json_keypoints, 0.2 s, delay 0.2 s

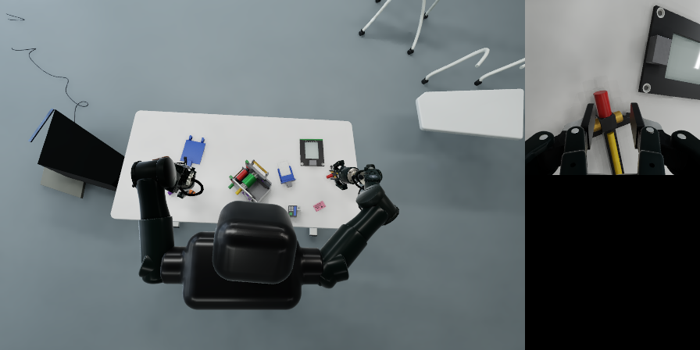R 422 -391 68, 32 31 -90, 91 17 38, 37. L 341 299 71, 9 15 -98, 93 -38 2, 37. Camera 10 -45 1283, 31 0 -95, 2 -100 1
{"right": {"points": [383.3, -428.2, 175.6, 395.9, -396.3, 57.1, 447.5, -386.5, 78.9]}, "left": {"points": [330.3, 281.0, 188.9, 367.0, 288.4, 71.4, 314.2, 309.8, 70.1]}}

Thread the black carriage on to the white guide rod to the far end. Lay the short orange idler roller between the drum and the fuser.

{"right": {"points": [382.9, -431.2, 174.4, 395.7, -399.3, 56.0, 447.4, -389.8, 77.9]}, "left": {"points": [323.9, 287.5, 182.7, 359.2, 292.2, 64.6, 308.2, 319.3, 64.5]}}
